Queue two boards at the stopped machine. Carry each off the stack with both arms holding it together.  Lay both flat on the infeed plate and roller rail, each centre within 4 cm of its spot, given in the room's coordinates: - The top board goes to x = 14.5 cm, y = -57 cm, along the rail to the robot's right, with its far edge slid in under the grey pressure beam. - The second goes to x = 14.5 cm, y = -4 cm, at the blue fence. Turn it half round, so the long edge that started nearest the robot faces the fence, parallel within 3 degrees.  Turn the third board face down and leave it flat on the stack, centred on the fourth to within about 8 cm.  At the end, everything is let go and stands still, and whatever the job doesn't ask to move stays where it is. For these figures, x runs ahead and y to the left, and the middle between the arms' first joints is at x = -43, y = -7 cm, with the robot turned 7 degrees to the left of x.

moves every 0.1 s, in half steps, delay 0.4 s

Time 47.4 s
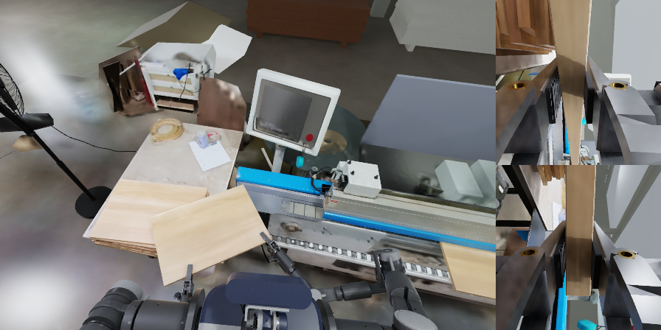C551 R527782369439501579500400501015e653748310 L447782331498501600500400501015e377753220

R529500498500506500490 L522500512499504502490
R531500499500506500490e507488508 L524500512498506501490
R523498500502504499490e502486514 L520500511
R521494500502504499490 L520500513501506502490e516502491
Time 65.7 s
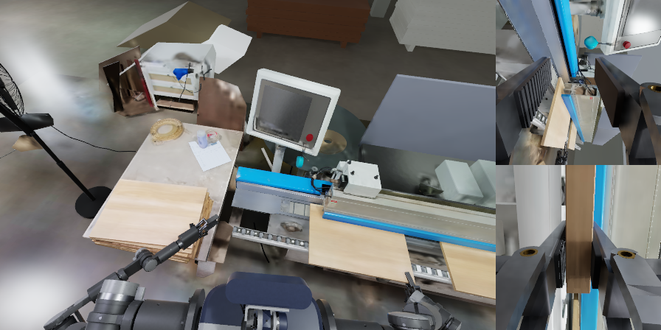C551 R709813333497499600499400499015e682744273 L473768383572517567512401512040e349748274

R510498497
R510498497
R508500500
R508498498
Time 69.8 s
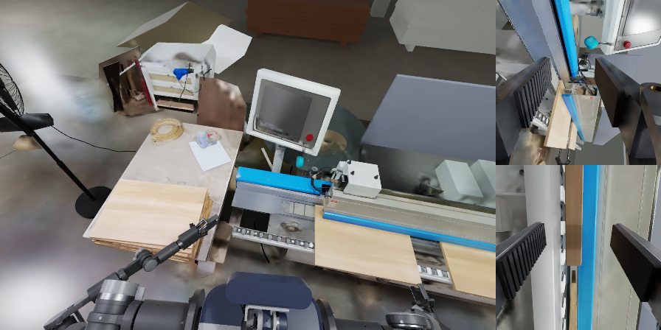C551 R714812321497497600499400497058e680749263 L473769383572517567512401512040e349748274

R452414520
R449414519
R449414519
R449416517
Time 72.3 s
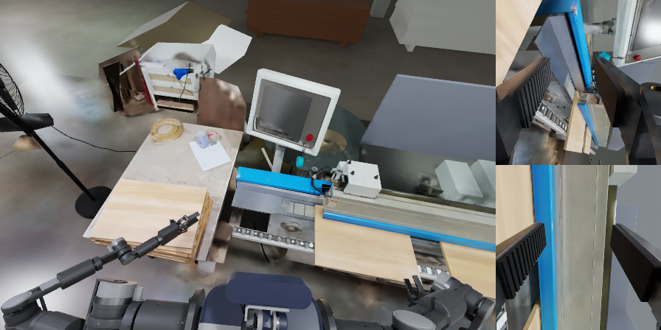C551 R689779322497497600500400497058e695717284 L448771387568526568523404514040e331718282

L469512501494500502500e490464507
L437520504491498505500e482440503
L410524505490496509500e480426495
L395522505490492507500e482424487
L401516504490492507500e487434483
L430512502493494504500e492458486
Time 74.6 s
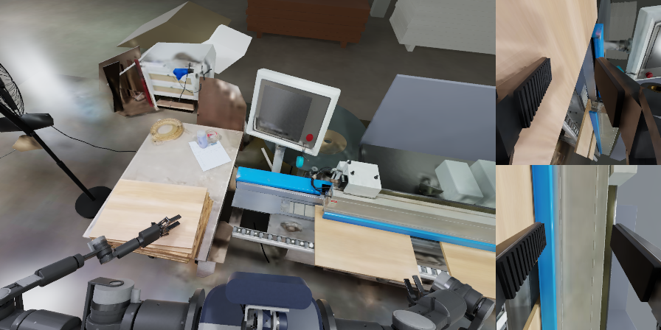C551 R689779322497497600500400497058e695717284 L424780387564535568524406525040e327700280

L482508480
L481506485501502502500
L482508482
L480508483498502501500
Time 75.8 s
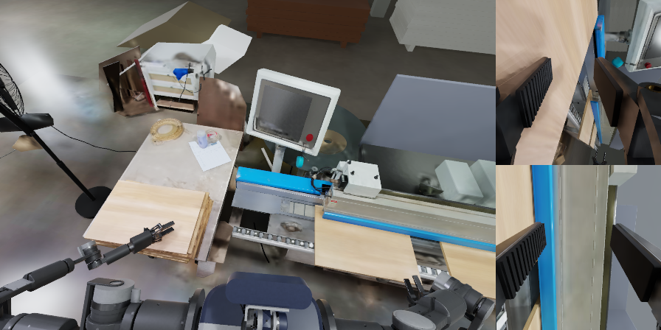C551 R689779322497497600500400497058e695717284 L417780379568534564525406523038e326694277

L480508483
L480508483498502501500
L480508483
L480508483498502501500
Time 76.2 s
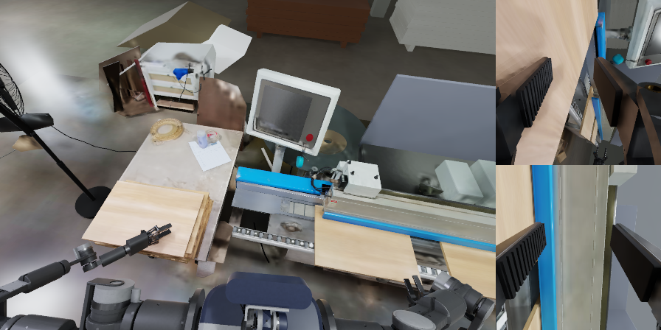C551 R689779322497497600500400497058e695717284 L414780375570534563526406523038e326692275

L480508481
L480508483
L480510481499502502500
L480508481
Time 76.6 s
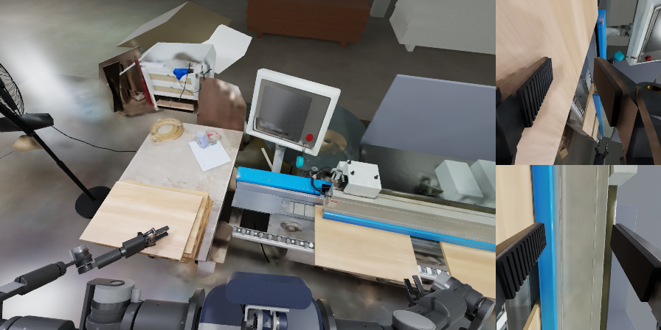C551 R689779322497497600500400497058e695717284 L411781372571534561526406522037e326689274

L480508483498502501500
L480508483
L480508483498502501500
L480508481
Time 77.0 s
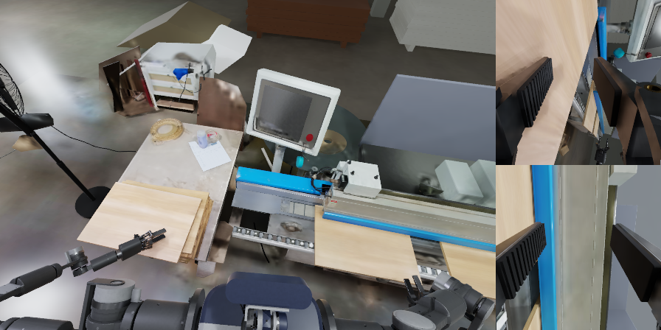C551 R689779322497497600500400497058e695717284 L409781369572534561526406521037e325687273

L485478485
L490448493
L475434478501500502522
L462428461501500502521
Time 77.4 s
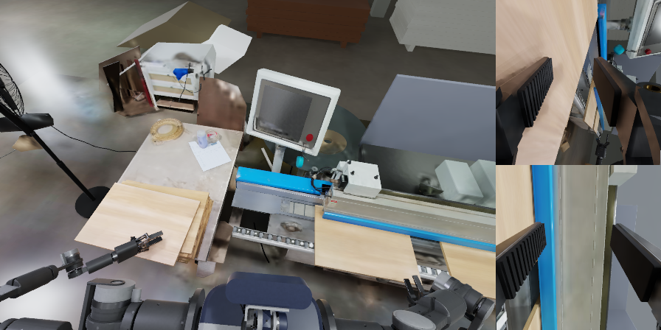C551 R689779322497497600500400497058e695717284 L406781365573534559526406521037e326684271

L469462473499500502514e509438489
L487490491e504472507
L498510492
hold
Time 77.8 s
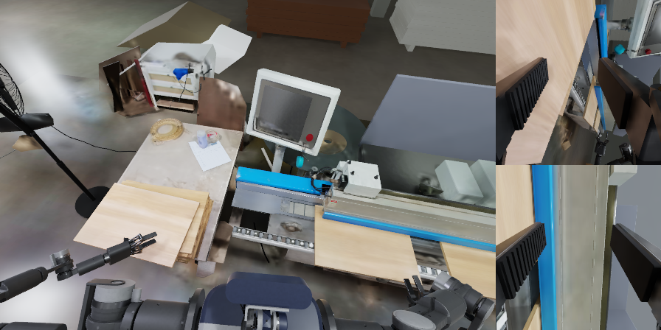C551 R689779322497497600500400497058e695717284 L401773361572537559528407523051e326677267

hold
hold
L510502493501500496500e499504504
L533504472500504487500e498514513
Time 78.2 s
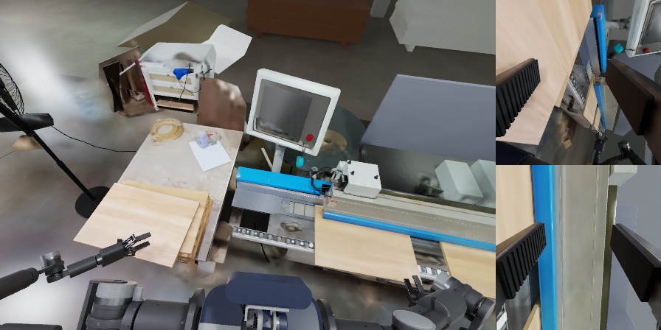C551 R689779322497497600500400497058e695717284 L398770358572538558529407524058e327670266

L561508445497506476500e494530523
L574508424498502465500e494546529
L570502417499494461500e493562527
L551500417498484459500e495572520
L522498425501472462500e498582507
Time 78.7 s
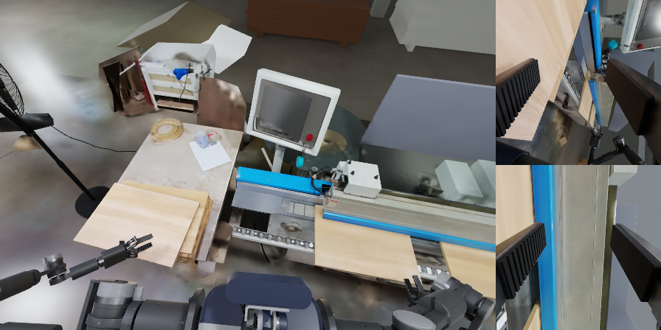C551 R689779322497497600500400497058e695717284 L405769353577530557521405522058e326673269

L491508432502460470500e500584494
L464520433497454482500e503578476
L444532431493450492500e506568465
L439534434494454500500e507556460
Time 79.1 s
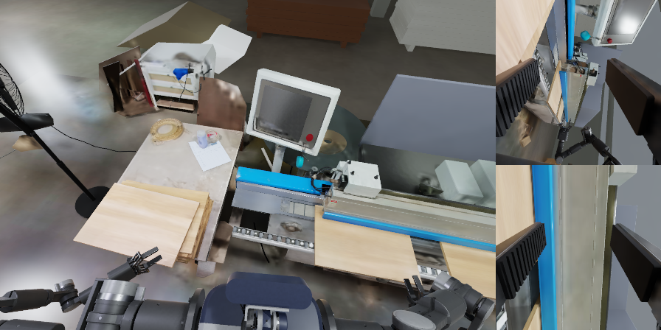C551 R689779322497497600500400497058e695717284 L414767340576508564495402518058e326684272

L450530444492464502500e506540465
L468520461492478502500e504522478
L489510482496492501500e502506491
L498502494
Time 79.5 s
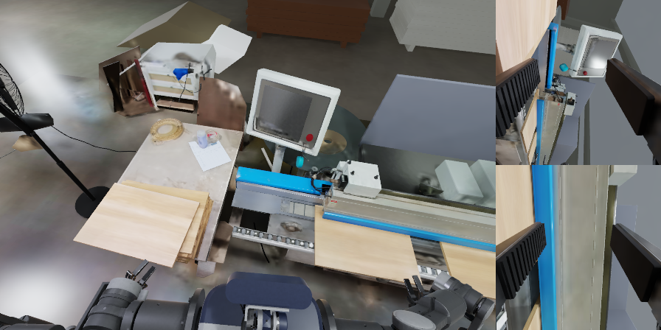C551 R689779322497497600500400497058e695717284 L403769327547499588479403511058e326699268

hold
hold
hold
L502502501502498499500e501506498
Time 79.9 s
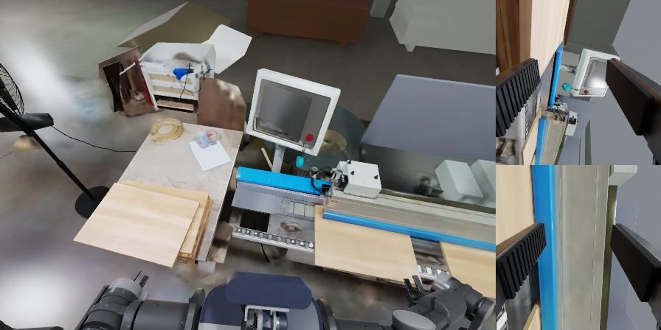C551 R689779322497497600500400497058e695717284 L399772322539503592479403512058e327703264

L504506507506492500500e507528488
L510510512511482503500e515558473
L515514515514474504500e528584461
L519518515515466502500e542606452
L523524516514460504500e561622445
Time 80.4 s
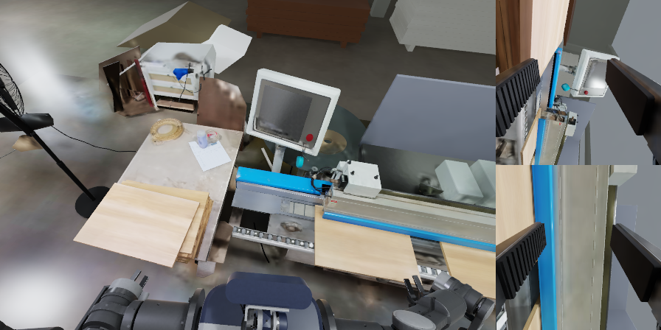C551 R689779322497497600500400497058e695717284 L400773322536502593479403510058e329707262

L529530513510454505500e579630444
L531532508506450505500e595632445
L538534503501452504500e609626452
L546534499495456504500e615610458
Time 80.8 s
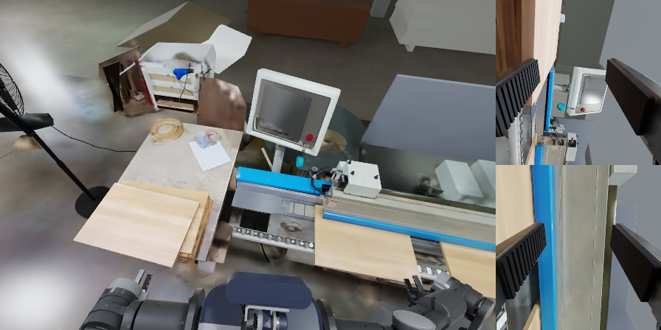C551 R689779322497497600500400497058e695717284 L402776325517494598484401497058e335722255

L546534495491456505500e620596463
L546530493488462503500e614580471
L544524494487470500500e598558480
L536516494489478499500e575540487
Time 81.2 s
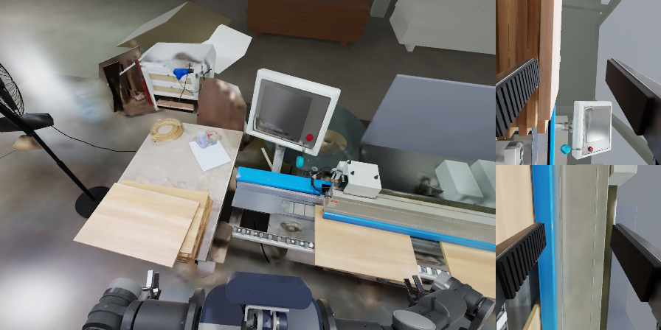C551 R689779322497497600500400497058e695717284 L407783326483491598494401490058e353747245

L524510495494488500500e546522493
L510504499e518508497
hold
hold
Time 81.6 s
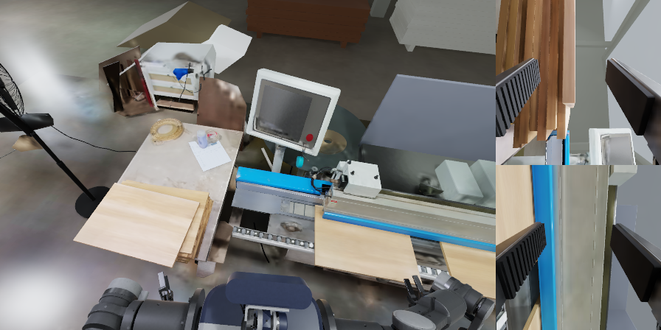C551 R689779322497497600500400497058e695717284 L415788325459498591500400498058e374761239

hold
hold
L498500513500496500500
L497500524500492500500
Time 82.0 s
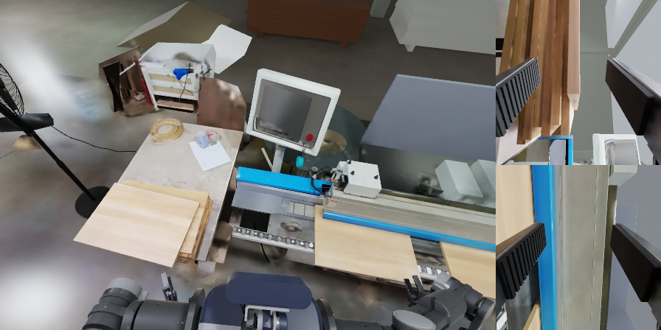C551 R689779322497497600500400497058e695717284 L417789324456500590499400500058e380764239

L498498528499492498500
L499498517
L499500519500496500500
L499500525500494500500
L498498530502492499500
L496498528502492499500
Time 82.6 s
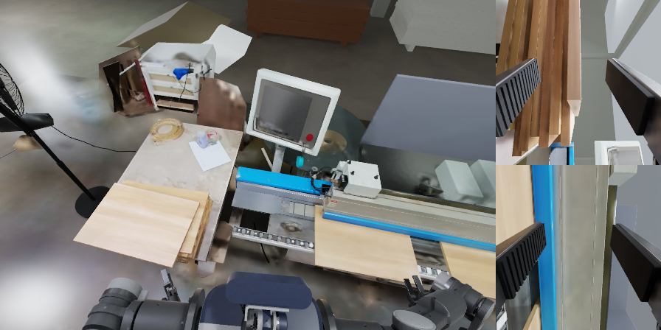C551 R689779322497497600500400497058e695717284 L416789328452500588500400500058e382766241

L497500524500494500500
L498500523500494500500
L498498528500492500500e525512507
L498498530502492499500e526512509
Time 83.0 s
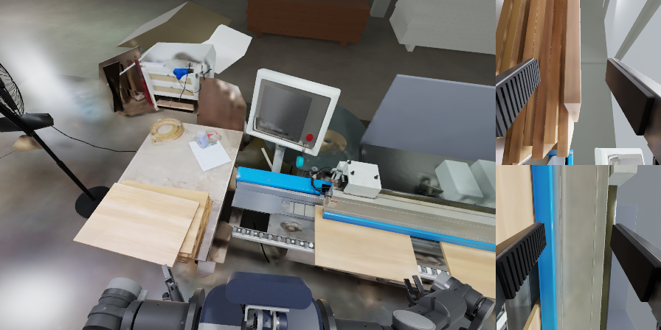C551 R689779322497497600500400497058e695717284 L416789333448500585500400500058e384768243

L498500528502492499500
L498500523500494500500
L500498513499496498460
L499500504500498500460
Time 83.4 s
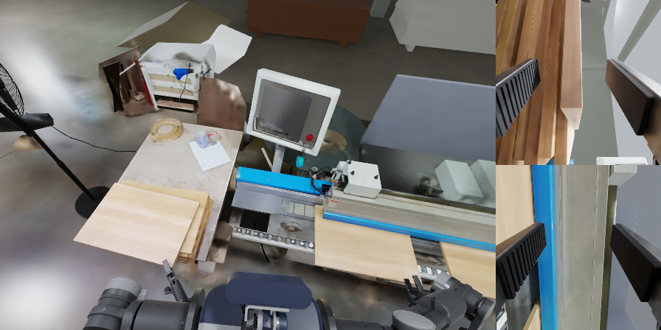C551 R689779322497497600500400497058e695717284 L415789338444500583500400500058e388770245

L500500500500500500460
L500500500500500500472
L500500500500500500486
L501500502500500500486
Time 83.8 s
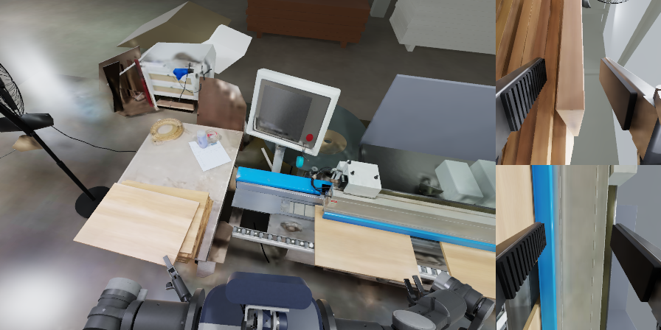C551 R689779322497497600500400497058e695717284 L415789342441500581500400500038e391772247

L500500500500500500486
L500484500503500503490
L500468500506500505490
L491478498503514503490
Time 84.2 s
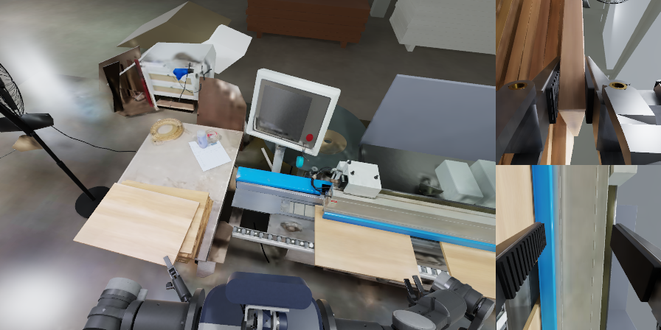C551 R689779322497497600500400497058e695717284 L415789342441500581500400500015e390772247

L483492499501526502490
L472498496499530504490
L470496496501532502490
L470496498501532502490
L468496499499532504490
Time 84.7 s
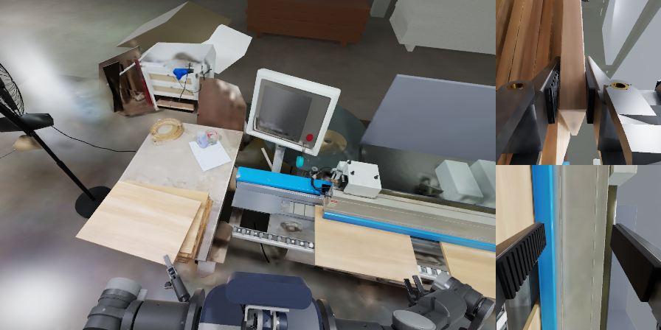C551 R689779322497497600500400497058e695717284 L415787342447499584500400499016e385769247

L468496499501532504490
L470496498501532504490
L472496498501530504490e423420514
L472496496501530502490e430420516
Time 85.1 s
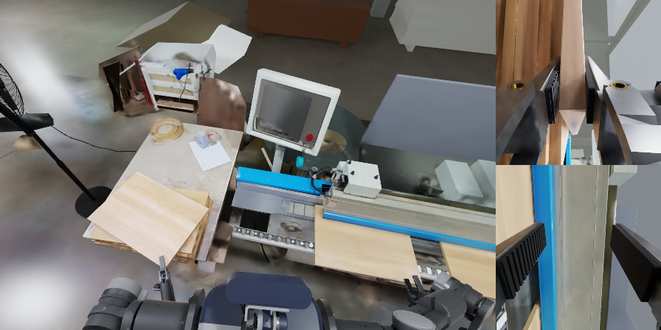C551 R689779322497497600500400497058e695717284 L410787342467500594500400499015e365758246

L472496496501530502490
L470496498501532504490
L470496498501532504490
L471496500501532502490
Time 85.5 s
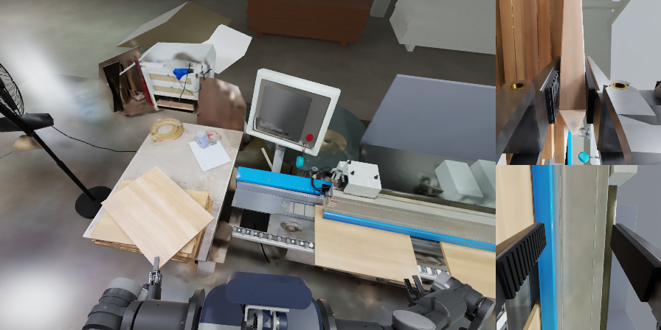C551 R689779322497497600500400497058e695717284 L405788341490499599500400499016e348743250

L473494500501532502490
L473494500501532502490
L471496500501530502490
L471494500502530501490
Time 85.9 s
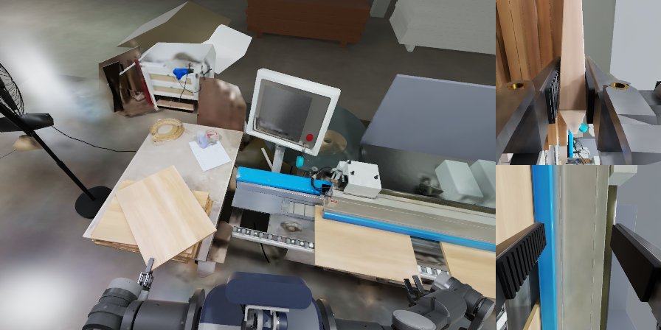C551 R689779322497497600500400497058e695717284 L399788340513499599500400499015e336727256

L473496500502530501490
L473496501502530501490
L473494501502532501490
L473494501502532501490
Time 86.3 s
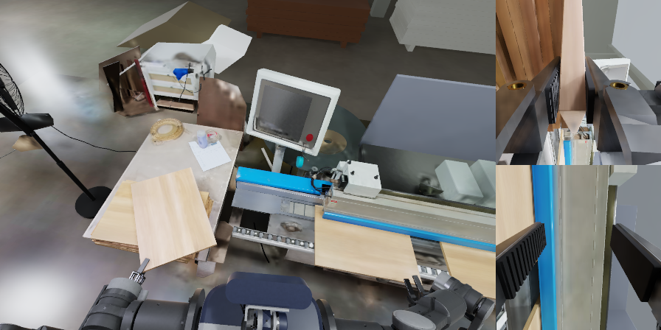C551 R689779322497497600500400497058e695717284 L393788339538499593499400500015e330715264

L473496501502530501490
L474496503502528501490
L485494504502516499490
L485494504502516499490
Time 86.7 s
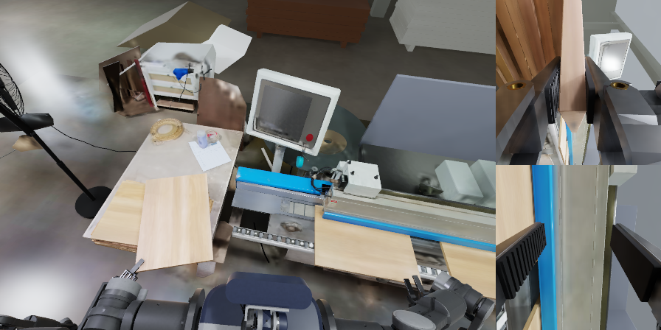C551 R689779322497497600500400497058e695717284 L389788338556499583499400500016e328709268

L484496501500520500490
L485496504502518501490
L486496502502516499490
L486496502502516499490
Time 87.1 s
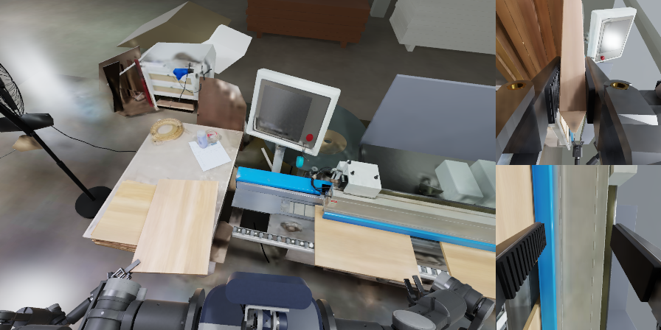C551 R689779322497497600500400497058e695717284 L385788337570499572499400500016e328708270

L488496501502516499490
L490496503502514499490
L495496504502508499490
L495496504502506499490
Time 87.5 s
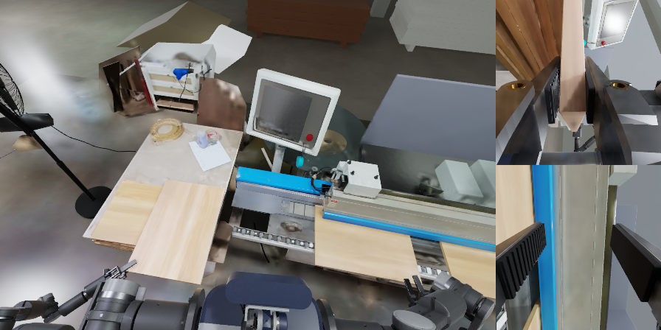C551 R689779322497497600500400497058e695717284 L381787336580499560499400500016e329710273

L492496500502510499490
L492496502502510499490
L495498504502508499490
L494496502502508499490
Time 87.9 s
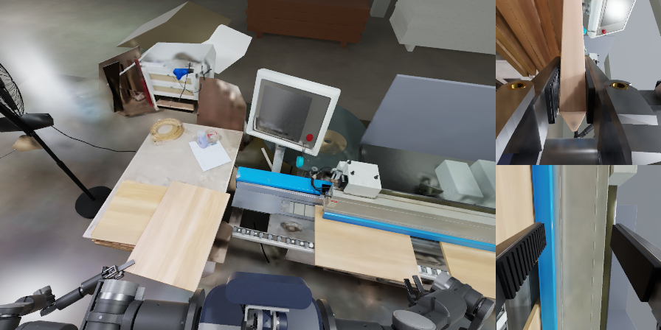C551 R689779322497497600500400497058e695717284 L379787336584499554499400500016e329713275

L496496501502508499490
L497498503500506500490
L497498503
L498496501501504498490e504504520
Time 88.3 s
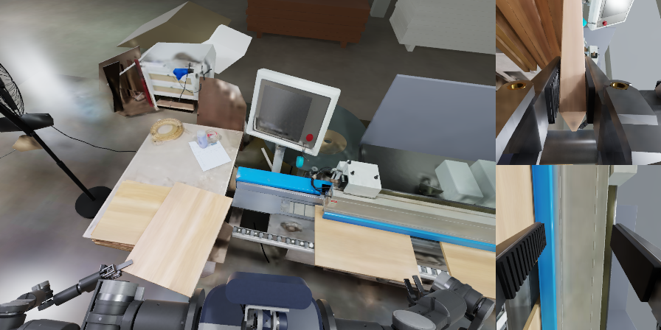C551 R689779322497497600500400497058e695717284 L378787336587499548499400500016e330715276

L498496501501506498490e505508524
L498498501500508500490
L497496503500506500490
L496496501500506500490
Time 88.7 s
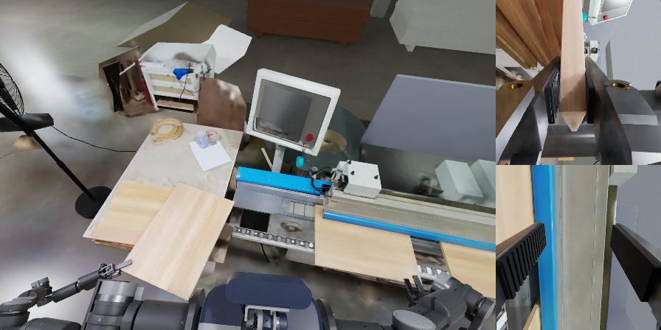C551 R689779322497497600500400497058e695717284 L377787336589499545499400500016e331717279

L496496501501508498490
L496498501501508498490
L499500502502506499490e507508523
L499498502500506500490e505504524
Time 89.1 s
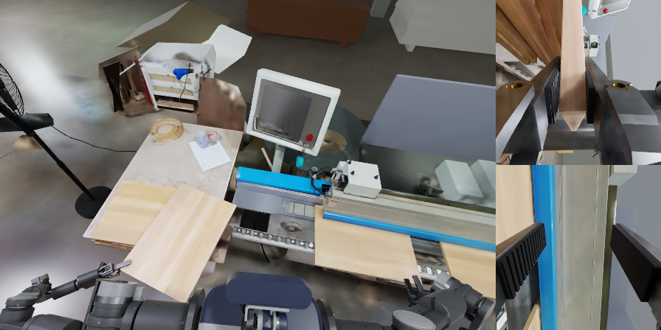C551 R689779322497497600500400497058e695717284 L376787336591500540500400500016e332719282

L499494502500506500490
L499496502
hold
hold
